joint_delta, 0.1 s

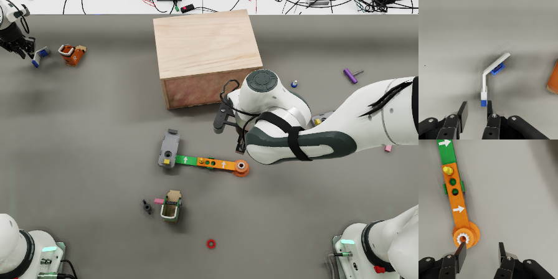R joints 37 6 12 -136 -1 142 -18, 321 -142 113, -2 0 -100, 94 -35 -1, 48. L joints 11 48 1 -77 0 125 12, 728 670 66, 0 2 -100, -2 -100 -2, 30. Camera -60 -3 1028, 40 -3 -92, -3 -100 2

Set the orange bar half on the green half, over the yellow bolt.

R521545513517468530506501 L502504499510493492509501
